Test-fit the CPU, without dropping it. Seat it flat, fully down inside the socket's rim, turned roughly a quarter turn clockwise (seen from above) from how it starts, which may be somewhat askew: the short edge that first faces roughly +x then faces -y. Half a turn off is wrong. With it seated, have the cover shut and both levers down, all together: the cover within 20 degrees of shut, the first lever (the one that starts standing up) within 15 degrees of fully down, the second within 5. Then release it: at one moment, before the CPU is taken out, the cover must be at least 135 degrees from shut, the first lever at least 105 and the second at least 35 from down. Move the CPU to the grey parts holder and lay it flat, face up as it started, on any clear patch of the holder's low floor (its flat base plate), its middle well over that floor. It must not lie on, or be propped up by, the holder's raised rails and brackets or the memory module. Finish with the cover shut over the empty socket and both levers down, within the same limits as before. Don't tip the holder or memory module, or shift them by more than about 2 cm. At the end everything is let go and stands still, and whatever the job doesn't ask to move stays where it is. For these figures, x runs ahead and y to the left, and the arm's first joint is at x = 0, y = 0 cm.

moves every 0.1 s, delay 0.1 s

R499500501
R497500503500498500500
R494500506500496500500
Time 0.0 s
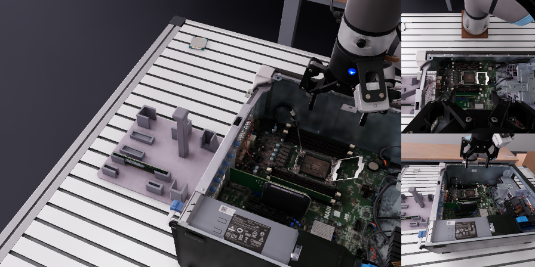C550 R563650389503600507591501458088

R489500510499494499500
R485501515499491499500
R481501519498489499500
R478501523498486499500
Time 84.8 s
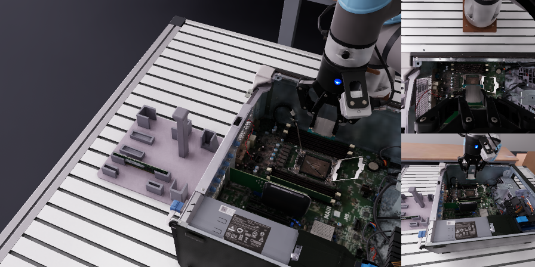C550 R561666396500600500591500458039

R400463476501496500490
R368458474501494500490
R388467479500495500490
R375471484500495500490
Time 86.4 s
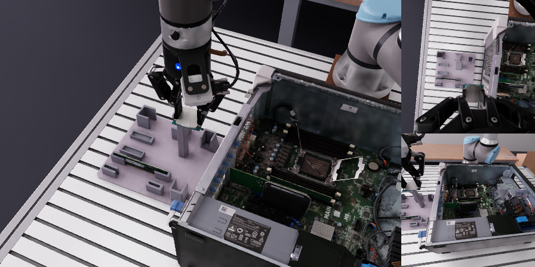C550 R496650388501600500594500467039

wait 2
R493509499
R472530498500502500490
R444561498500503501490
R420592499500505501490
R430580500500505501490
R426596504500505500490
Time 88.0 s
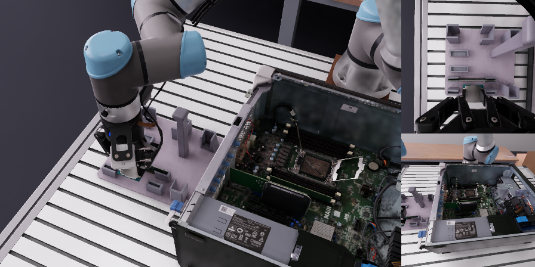C550 R465692390501600500591499459039

R498500500
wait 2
R499503500
R499506500
R499509500
R499509500
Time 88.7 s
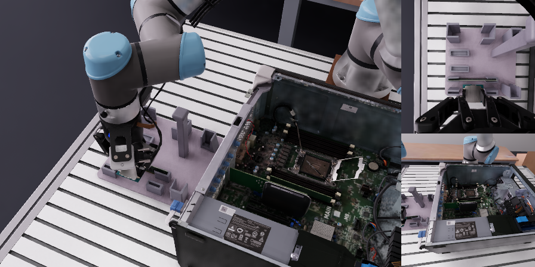C550 R464693390501600500591500459039

R500510501
R500510501
R500510501
R500510500
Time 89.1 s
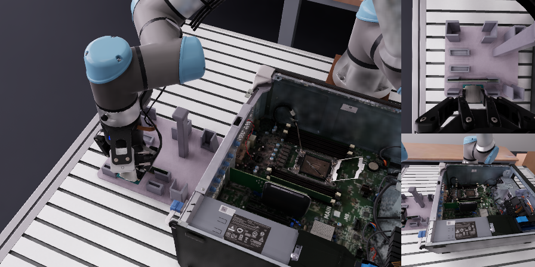C550 R464695390500600500591500459039

R500509500
R501508500
R501507500
R501507500
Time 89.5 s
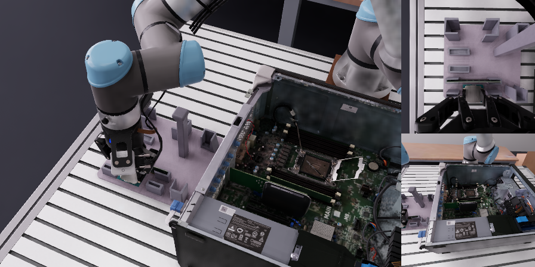C550 R464697390500600500591500459039

R500506500
R500506500
R500506500
R500505500
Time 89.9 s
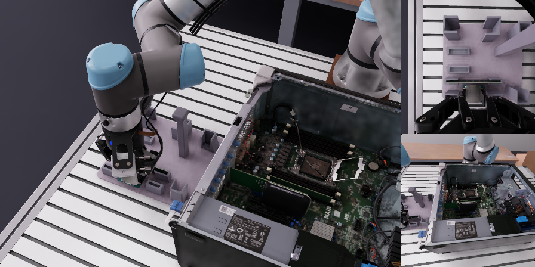C550 R464698390500600500591500459039

R501505500
R501505500
R501505500
R500505500
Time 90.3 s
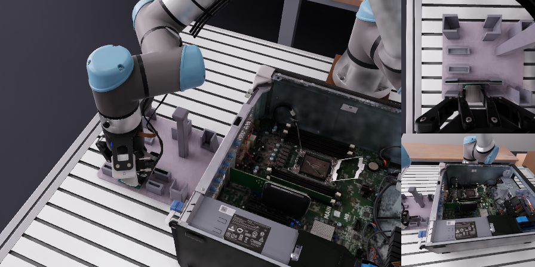C550 R464700390500600500591500459039

R500504500
R500504500
R500504500
R500504500
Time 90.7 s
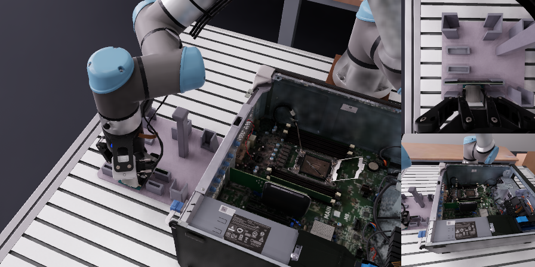C550 R464700390500600500591500459039

R500504500
R500503500
R501502500
R501501500500500500514
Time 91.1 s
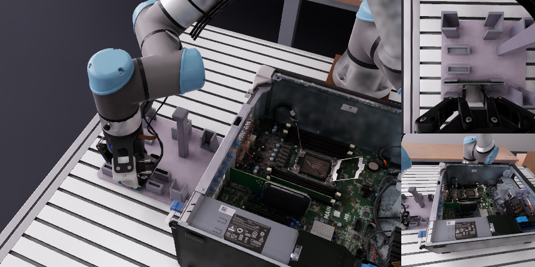C550 R464701390500600500591500459039

R501501500500500500505
R500501500500500500505
R500501500500500500505
hold
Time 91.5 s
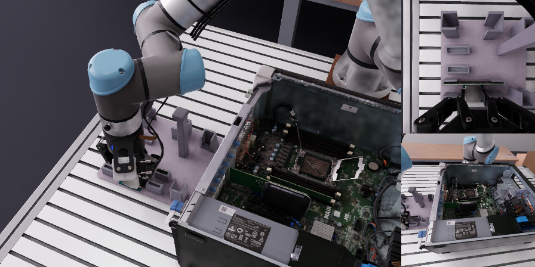C550 R464701390500600500591500459045

hold
hold
hold
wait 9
R500493500500500500488
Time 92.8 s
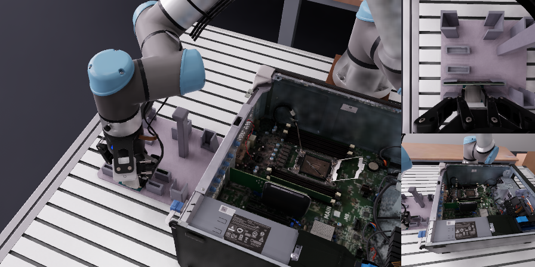C550 R464702390500600500591500459043

R500487500500500500488
R500482500500500500488
R499478500
R499477500500500501482
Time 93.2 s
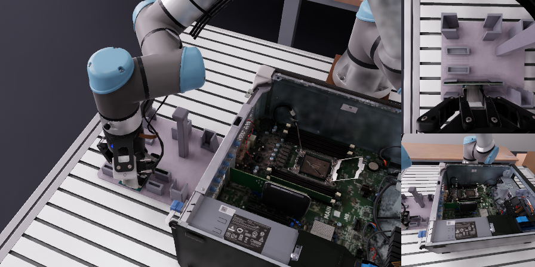C550 R464700390501600500591499459033

R499478500500500501468
R499478500500500501468
R499483500500500501468
R499487500500500500480
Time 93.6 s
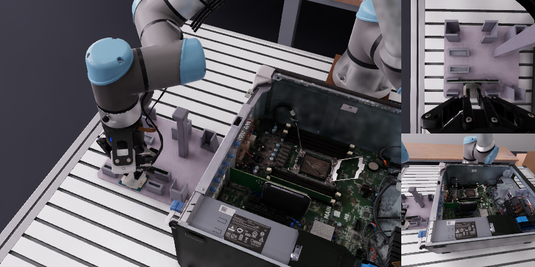C550 R464695390500600500591500459013

R499491499500500500495
R499494499
R499496499
R499497499
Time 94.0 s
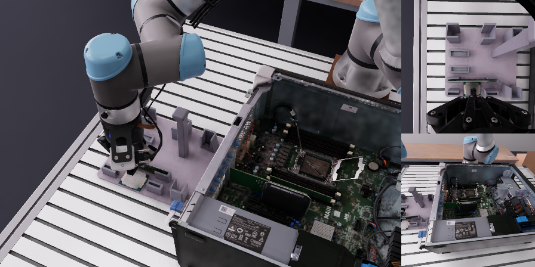C550 R464693390501600500591499459000

R499497499
R500498499
R500498500
hold
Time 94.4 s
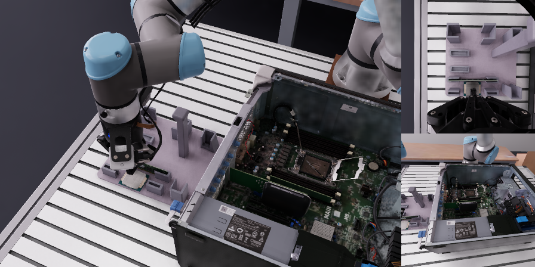C550 R464693390501600500591500459000

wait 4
R506492497
R520468489
R543436480
R571402472
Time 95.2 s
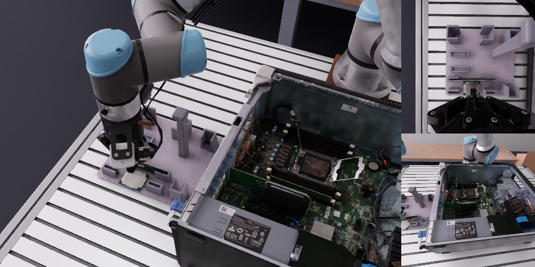C550 R466690390500600500591500459000

R563414476
R584398477
R565425484
R584414487500499500500
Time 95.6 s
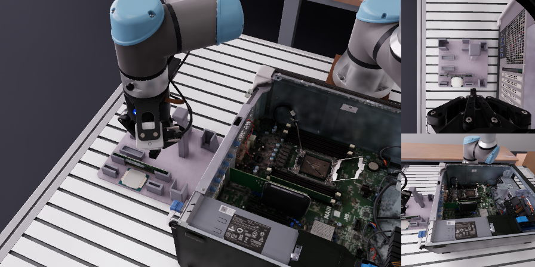C550 R481668384500600500591500459000

R596410491
R580428494
R581432498
R566448501
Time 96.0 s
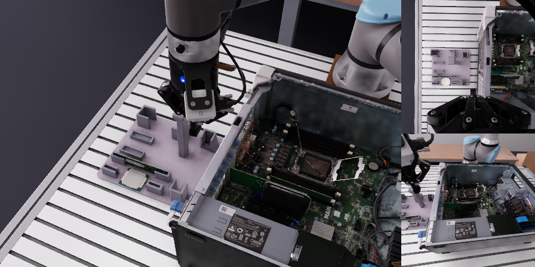C550 R501648381500600500591500460000

R547464502
R530478501
R517489501
R509495500
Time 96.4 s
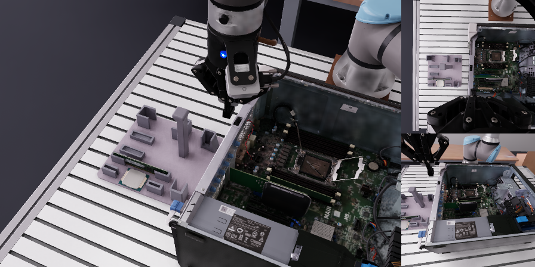C550 R513638381500600500592500460000

R504498500
R502499499
hold
hold
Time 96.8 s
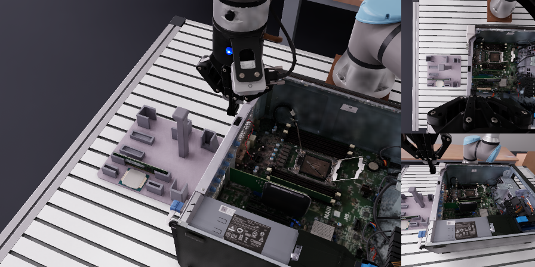C550 R515637381500600500592500460000

R508505496
R527519487
R556540476
R590562468
R580555473
R604568475
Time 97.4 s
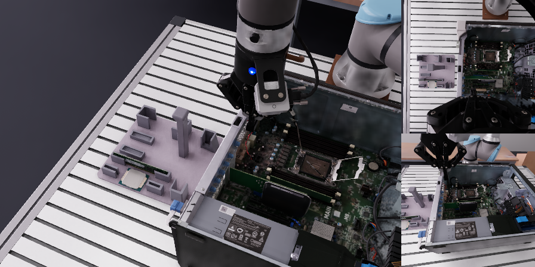C550 R526644376500600500592500460000

R622577484500501500500
R602563490
R615569500
R615569511
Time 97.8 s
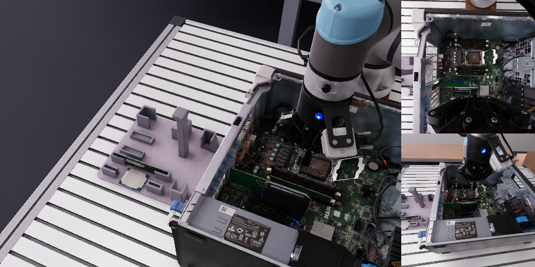C550 R551661371500600500591500459000

R591554512
R585550518500501500500
R566538517
R546527513
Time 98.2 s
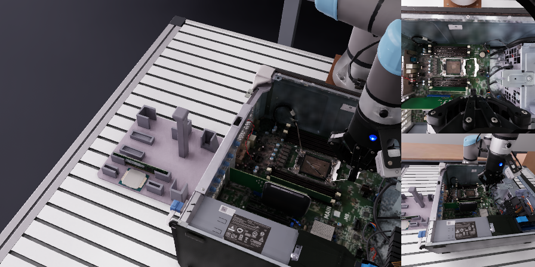C550 R575675373500600500591500459000

R529517509
R515509505
R508505503
R504502501
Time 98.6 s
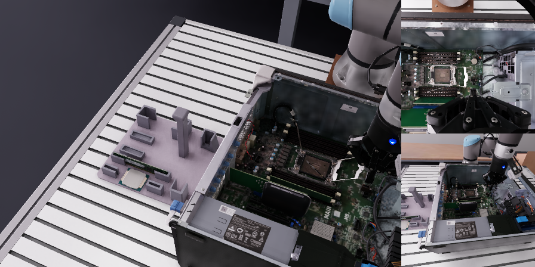C550 R583680376500600500591500458000

R502501501
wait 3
R499507500
R498512501
R497518501
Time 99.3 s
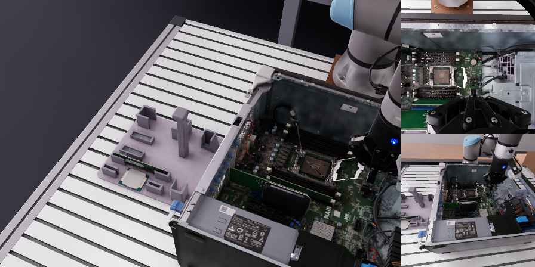C550 R584680376500600500591500458000

R496522501
R495524502
R495525502
R495522502
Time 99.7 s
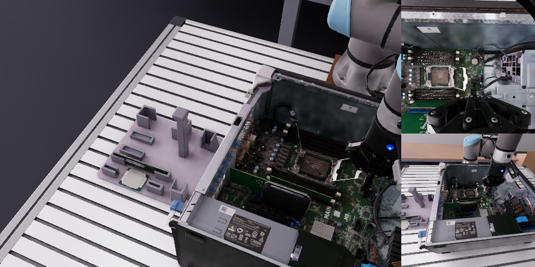C550 R584685376500600500591500459000

R493511503
R491500504
R492496503
R490491504
